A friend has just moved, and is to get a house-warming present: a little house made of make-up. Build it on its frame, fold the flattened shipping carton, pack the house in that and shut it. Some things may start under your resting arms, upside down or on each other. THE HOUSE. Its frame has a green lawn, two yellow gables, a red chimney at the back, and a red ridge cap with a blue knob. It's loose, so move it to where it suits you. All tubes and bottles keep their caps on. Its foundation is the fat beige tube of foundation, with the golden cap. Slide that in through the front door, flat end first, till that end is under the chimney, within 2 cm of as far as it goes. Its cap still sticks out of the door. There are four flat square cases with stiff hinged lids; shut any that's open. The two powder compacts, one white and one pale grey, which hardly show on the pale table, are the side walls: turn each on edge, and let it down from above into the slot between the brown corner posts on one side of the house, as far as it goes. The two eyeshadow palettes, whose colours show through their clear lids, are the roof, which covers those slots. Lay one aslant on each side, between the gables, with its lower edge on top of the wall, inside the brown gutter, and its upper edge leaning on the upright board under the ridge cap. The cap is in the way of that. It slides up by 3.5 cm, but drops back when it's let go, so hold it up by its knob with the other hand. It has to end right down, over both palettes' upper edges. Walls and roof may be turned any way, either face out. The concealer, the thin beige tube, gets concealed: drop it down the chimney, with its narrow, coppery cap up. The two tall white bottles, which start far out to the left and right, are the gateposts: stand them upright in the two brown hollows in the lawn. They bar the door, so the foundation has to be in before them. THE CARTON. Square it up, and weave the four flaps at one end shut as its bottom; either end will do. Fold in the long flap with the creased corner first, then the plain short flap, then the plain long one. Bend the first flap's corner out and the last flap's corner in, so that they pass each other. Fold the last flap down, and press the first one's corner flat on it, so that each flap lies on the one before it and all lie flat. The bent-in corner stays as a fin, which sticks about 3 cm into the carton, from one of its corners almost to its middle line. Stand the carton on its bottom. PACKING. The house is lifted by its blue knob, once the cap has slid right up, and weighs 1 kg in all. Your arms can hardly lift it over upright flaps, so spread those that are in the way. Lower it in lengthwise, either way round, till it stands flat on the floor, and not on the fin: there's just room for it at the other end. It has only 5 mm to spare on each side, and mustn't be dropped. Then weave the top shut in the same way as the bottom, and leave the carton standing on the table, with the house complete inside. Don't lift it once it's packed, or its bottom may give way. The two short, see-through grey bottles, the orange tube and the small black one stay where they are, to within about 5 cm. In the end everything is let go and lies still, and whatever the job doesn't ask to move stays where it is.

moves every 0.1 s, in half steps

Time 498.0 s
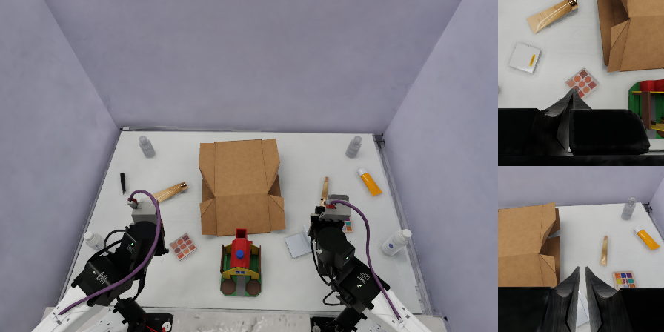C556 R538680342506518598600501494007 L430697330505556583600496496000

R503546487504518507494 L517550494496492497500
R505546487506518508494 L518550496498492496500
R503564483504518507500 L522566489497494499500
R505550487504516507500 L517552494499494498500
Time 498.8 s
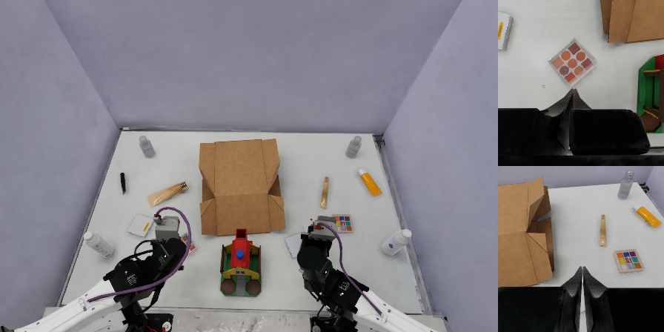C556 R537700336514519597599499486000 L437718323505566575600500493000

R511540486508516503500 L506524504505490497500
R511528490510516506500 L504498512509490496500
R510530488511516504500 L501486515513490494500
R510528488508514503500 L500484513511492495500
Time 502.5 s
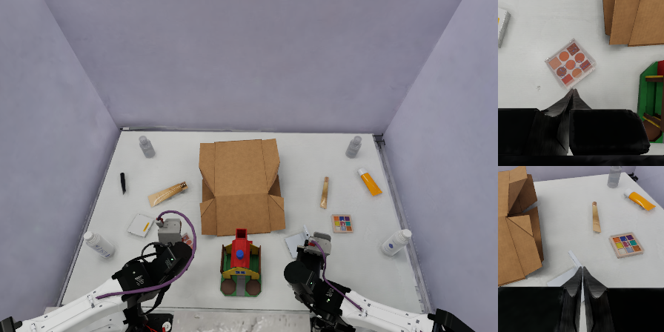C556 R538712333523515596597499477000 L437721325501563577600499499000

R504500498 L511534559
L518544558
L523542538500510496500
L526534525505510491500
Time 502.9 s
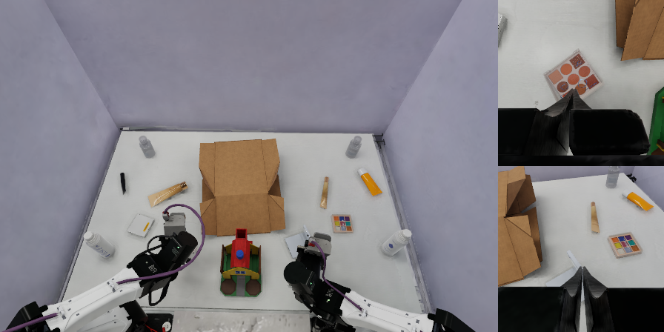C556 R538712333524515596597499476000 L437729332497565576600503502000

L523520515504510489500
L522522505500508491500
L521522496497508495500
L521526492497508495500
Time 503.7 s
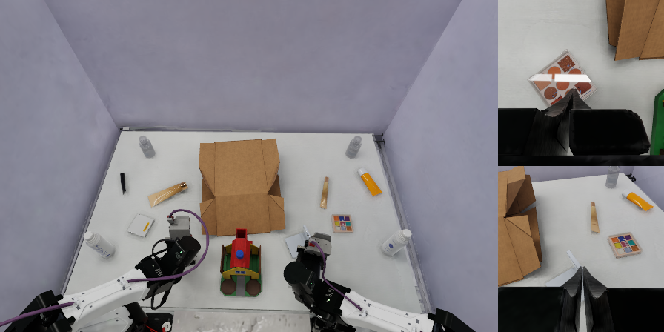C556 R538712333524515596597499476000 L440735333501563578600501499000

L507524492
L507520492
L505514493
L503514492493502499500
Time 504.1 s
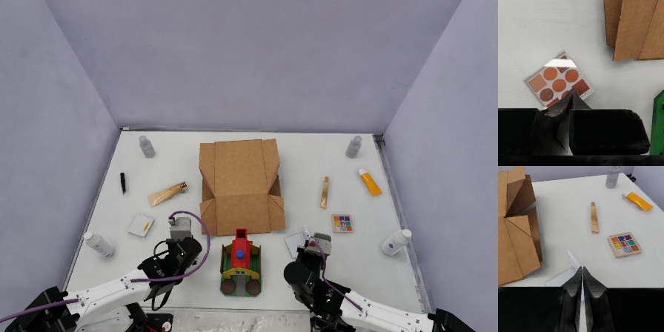C556 R538712333524515596597499476000 L441736333501562579600499499000

L500514491493502499500
L499514489493504499500
L499514489491504500500
L499514489491504500500
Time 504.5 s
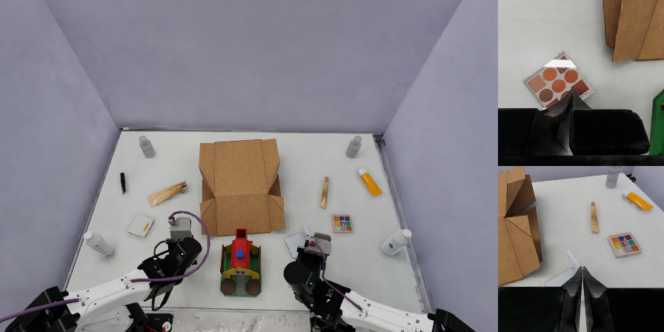C556 R538712333524515596597499476000 L441736333501561579600499499000

L499514489491504500500
L501514488491504500500
L500514487491504500500
L501514488491504500500
L499514489491504500500
L499514489491504500500
L498514487491504500500
L500514487491504500500
L500514487491504500500
L501514488491504500500
L499514489491504500500
L499514489491504500500
L499514489491504500500
L500514487491504500500
L501514488491504500500
L501514488491504500500
L501514488492504502500
L501514488491504500500
L501514488491504500500
R505506520 L496484487490502503514
R511512539 L492454484488504504509
R511514553503498501500 L489434483487504506508
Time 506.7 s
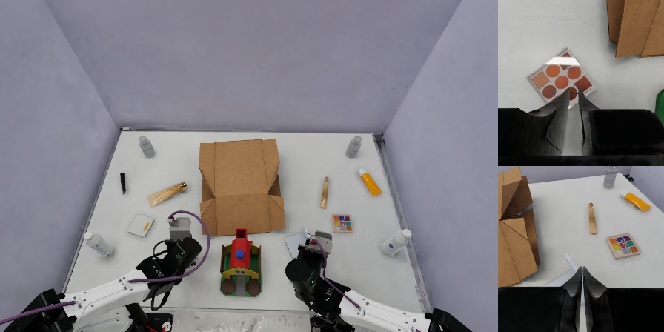C556 R539712334526515596597499474000 L440735332500563578600501499011

R503522555501492502500 L479432508479504512513
R488518553505486506500 L465446529471506523515
R482516540507484510500 L444472541459508534532
R480516528510486511500 L441486543454514538522
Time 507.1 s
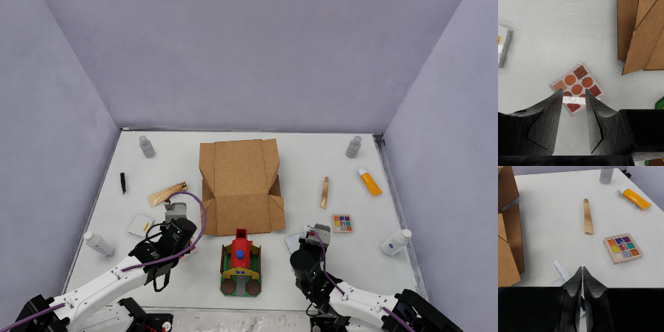C556 R543719341529516594596495471000 L434726338492571570600509502036

R470514512509486509500 L444488541452520533534
R465522502504486504500 L446484545452524528520
R462524495498486501500 L443482546451524522526
R461526488495488498500 L439480548451526518514
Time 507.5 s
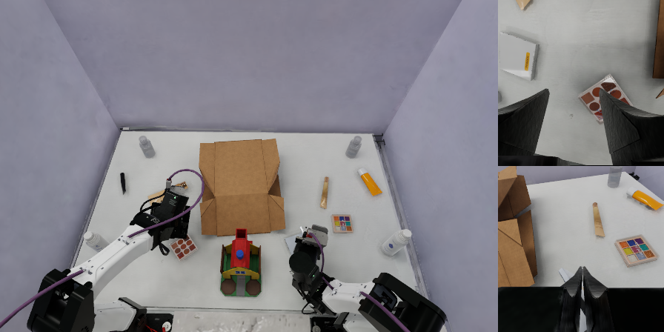C556 R538720342525512596597501474000 L425726347484583553597523495070

R471524487494490496500 L455484531461524511510
R477524489494494496500 L453486528461524506510
R478522491496498496500 L449486528458524501509
R479518495 L452484530462520499507
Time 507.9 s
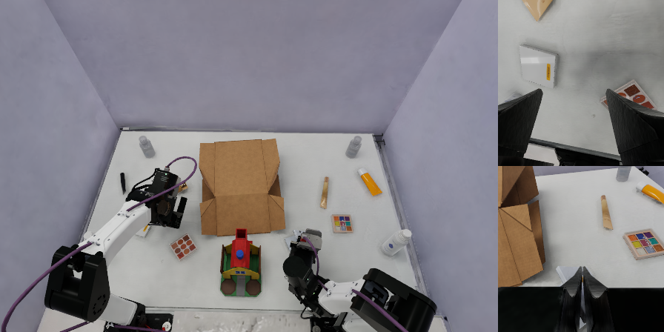C556 R534723340522514597598499478000 L416725354482591538596525485084

R475518495496500497500 L442486536462518496500
R471516496496500502500 L442488527461520493500
R470514497 L445488525463520489500
R468518498491500504500 L437490527463518485500
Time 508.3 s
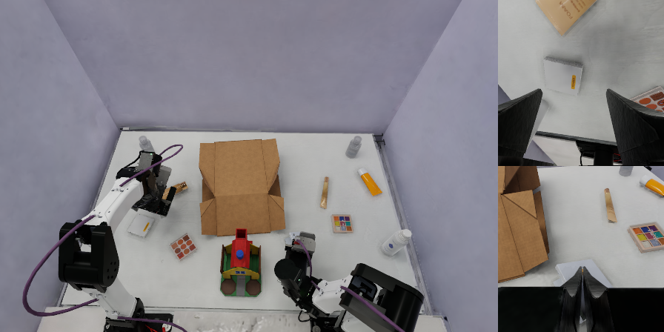C556 R532726339522515596597497478000 L407725360484595525595522478084

R470520499489500505500 L443490519465518484500
R471518501487500506500 L450488516469518482500
R477518498489500505500 L460488509471516483500
R477524498485498505500 L480488496479514486500
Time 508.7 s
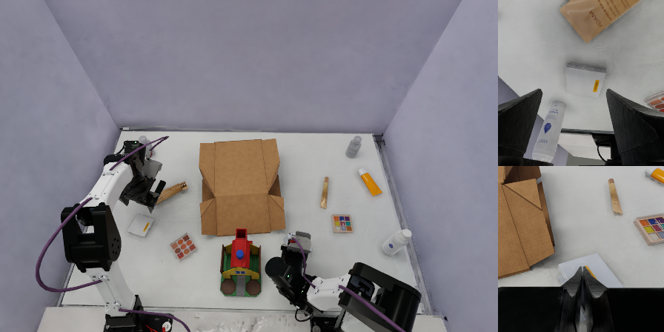C556 R529729338523520595597498477000 L397726366489599513595514473084

R476528496483498506500 L496484488485512487500
R477530498483498506500 L506484486490510489500
R476530496483496506500 L508482489494508492500
R479530497483494506500 L504482496496506493500
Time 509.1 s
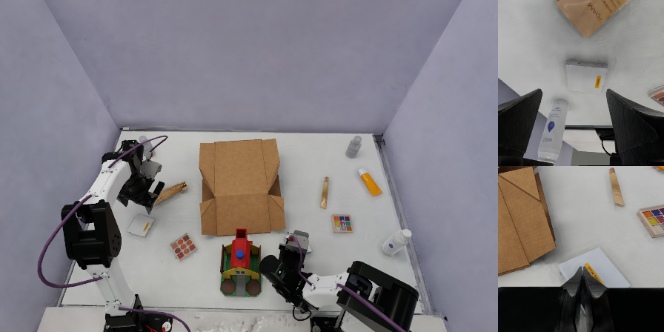C556 R528732338525525594597498474000 L396726365492599507594510468084

R479530499483494506500 L505484497498504492500
R479532499483494506500 L505484497498504492500
R480532501483494506500 L504484498499504494500
R483526502485494505500 L504482498499504494500
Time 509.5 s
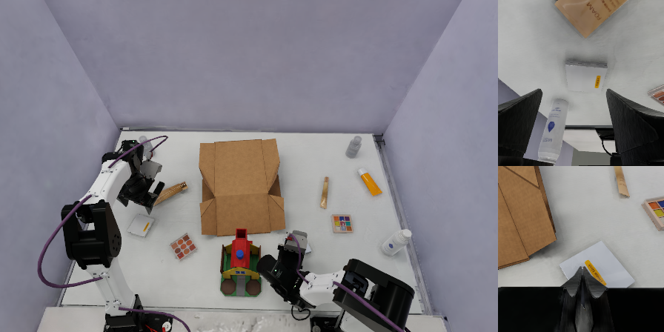C556 R527735338525529592597498475000 L396726365492599507594510468084

R484518504487494506500 L504482498499504494500
R483516502489494505500 L504484498499502494500
R483516502489494505500 L504482498499502494500
R485516501489494505500 L504484498499502494500
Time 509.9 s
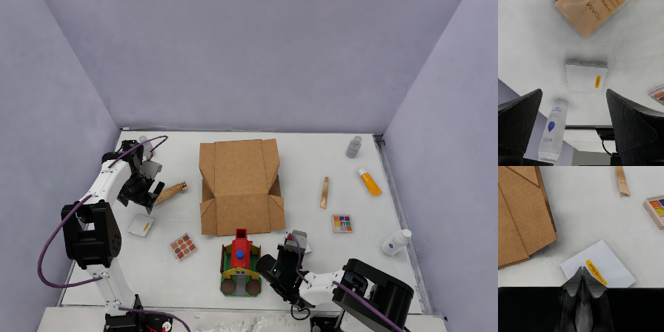C556 R526735338525530592597498475000 L396726365492599507594510468084

R485516501489494505500 L504484498499502494500
R485516501489494505500 L504484498499502494500
R485516501488494504500 L504482498499502494500
R485516501488494504500 L504482498499502494500
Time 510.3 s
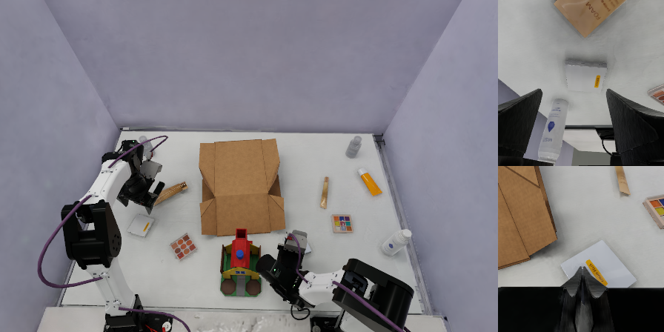C556 R526735338525530592597499474000 L396726365493599507594509468084

R485516501488492504500 L504484498499502494500
R485516501488492504500 L502486499
R485516501488492504500 L502486499
R485516501488492504500 L500486500
R485516501488492504500 L500486500
R485516501488494504500 L500486500
R487516500488494504500 L500488500
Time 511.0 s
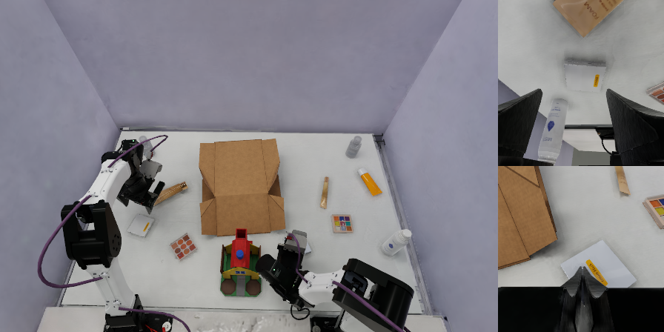C556 R526735338525530592597498474000 L397726365493600507594509468084

R487516502488494504500 L500488500
R485516501489492505500 L500490500
R485516501489492505500 L501492497
R485516501489492505500 L501492497
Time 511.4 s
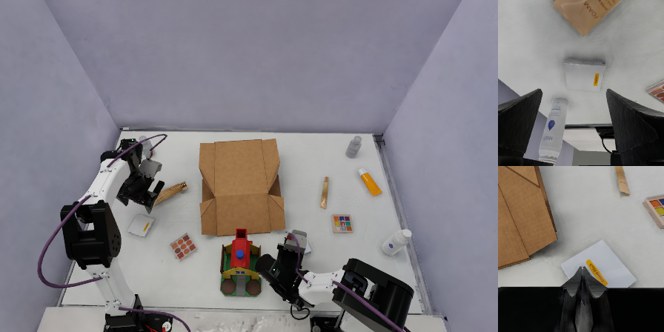C556 R526735338525530592597498474000 L397725365494600507594508467084

R487516500491492504500 L499494498
R487516502491492504500 L500494500
R487516502491492504500 L500494500
R487516500488492504500 L500494500
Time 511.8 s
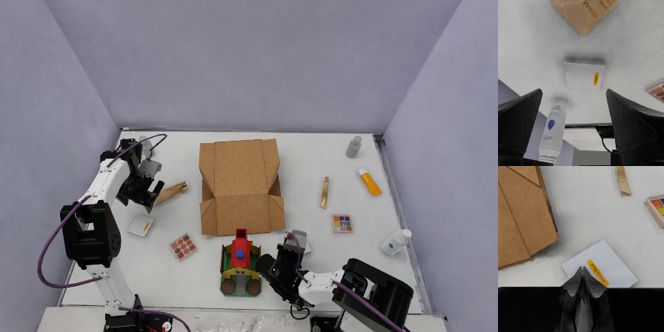C556 R526735338525530592597499474000 L397725364494600507594507467084

R488516499490492503500 L500494500
R488516499490494503500 L500494500
R488486495487494504514 L504510496495502498500
R488458488483494506509 L510526493490502498500
R488438484481496507508 L513538489486502498500
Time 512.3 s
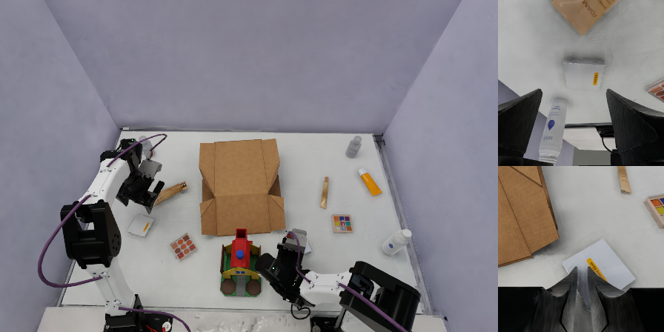C556 R526732337523533591597499476010 L397726364495600505594507467084

R500438496475504517511 L515556486481500498500
R516460505463512520513 L518564482477500498500
R530490507453516521525 L514548484481500498500
R537502506448518526516 L513532487488500499500
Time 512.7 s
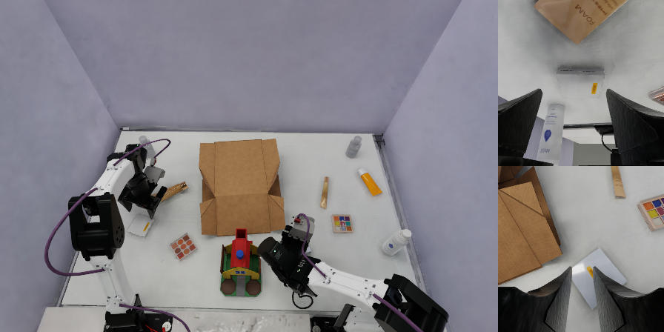C556 R528724339526546585595505468031 L397734363496600496594503467084

R526506498449516532526 L514512493
R518502496452516537516 L513502496
R513498494456518542523 L513502496
R509494496459520543513 L513502494
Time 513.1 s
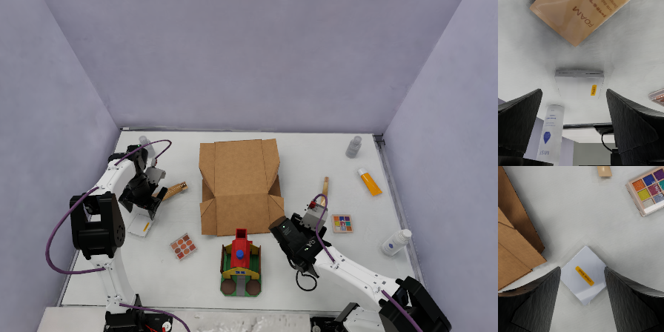C556 R534725340528567569589510455059 L397734363496600495594502466084

R508496494461520544519 L511502495
R506494495464522545511 L511502495
R504496494465522546516 L511502495
R502496495466524548509 L511502495
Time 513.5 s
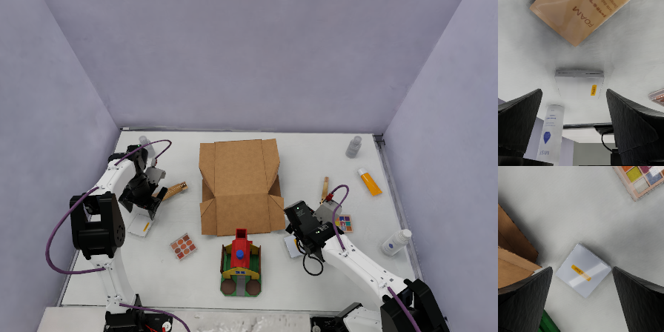C556 R538725340523581554579516441078 L397734363496600495594502466084

R500494496469524549509 L511502495
R498490496471526550500 L511502495
R496488497473526549505 L508502494
R495486498474526551500 L505502493
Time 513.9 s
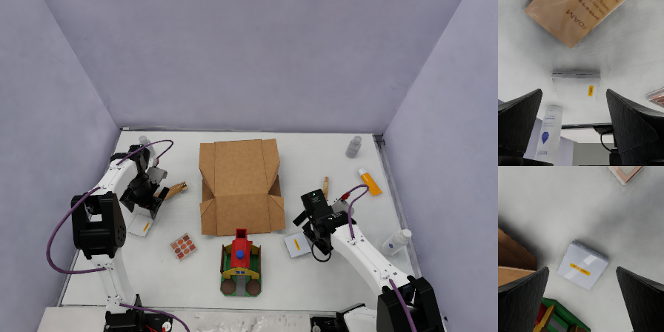C556 R541726340514591539565521427085 L399734363496600495594502466084

R494484501477528552500 L501502493
R494484501478528551500 L499502494
R487484502486520540500 L499502494
R488484504487520542500 L499502494
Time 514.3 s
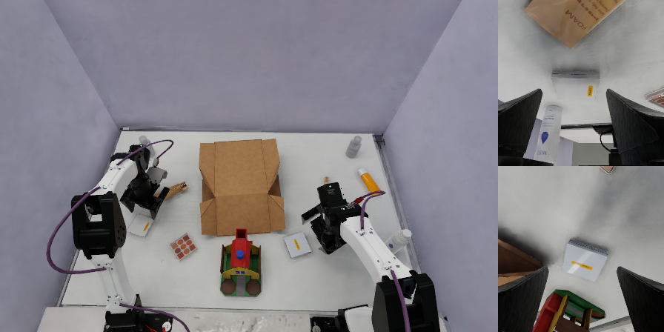C556 R543726339502596528550523416086 L399734363496600495594502466084

R489484505488522544500 L499502494
R493484508491518536500 L499502494
R494484510490522538500 L499502494
R492482511492522542500 L499502494
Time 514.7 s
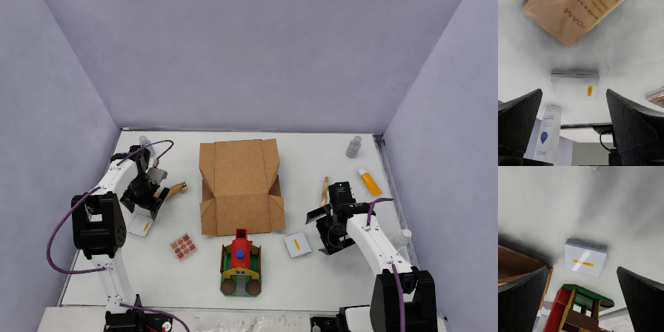C556 R545727338494597523538523411086 L399734362496600495594502466084

R491480513494518537500
R493480512498512528500
R483478511501504520500
R483476511503500514500 L499496503
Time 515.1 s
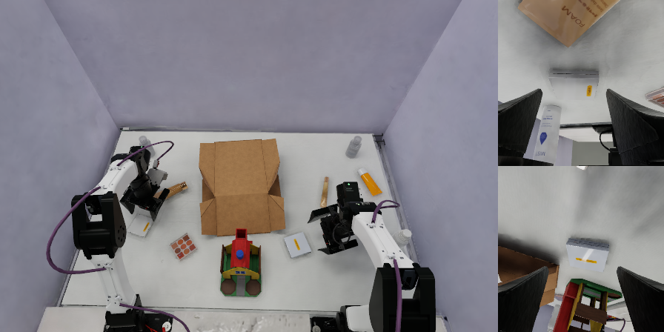C556 R545728339485597520528523407086 L399735362496600494594502466084

R486478512504500512500
R487478511504500512500
R488480512504500512500 L499496503
R488480512504500512500 L499496503
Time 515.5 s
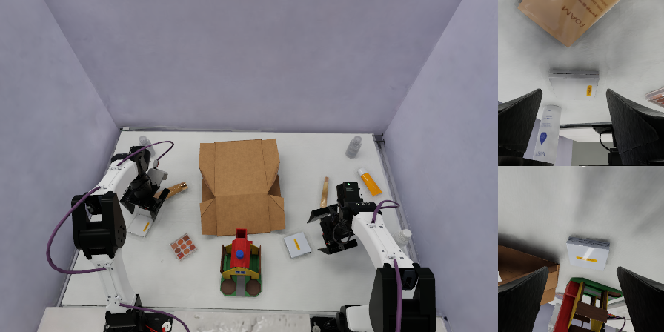C556 R545727339484597519528523407086 L399735362496600494594502466084

R488480512504500509500 L499496503
R490480512504500509500 L499496503
R490480512504500509500 L499496503
R490480512504500509500 L499496503
R490480512504500509500
R490480512504500509500
R490480512504500509500
R490480512504500509500
R492482511504500509500
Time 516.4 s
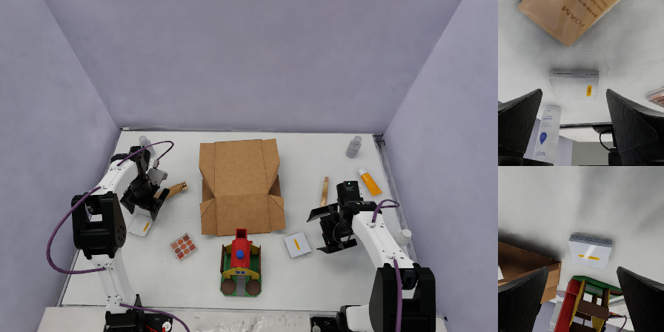C556 R545727339483596520527524407086 L399735362496600494594502466084

R495486507504500507500
R496492502
R498496501
R500496500
